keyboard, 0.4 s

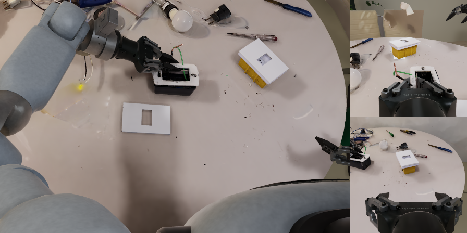R 497 715 354, -32 59 74, 92 3 38, 102. L 148 795 543, 92 40 4, 4 -1 -100, 17. Camera 850, 16 88 44, 98 -18 0

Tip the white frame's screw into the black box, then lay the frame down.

L> a10 r28 s17 k9 q18 l6 x17
